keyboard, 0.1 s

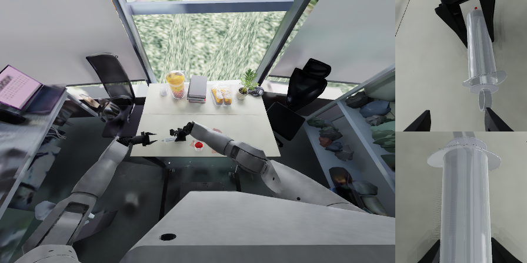R -175 852 345, -68 73 -12, -18 0 98, 37. L -310 774 322, 75 55 37, 13 43 -89, 43. Base. Camera 874, 1 90 44, 100 -1 0

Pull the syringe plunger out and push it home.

R> x10
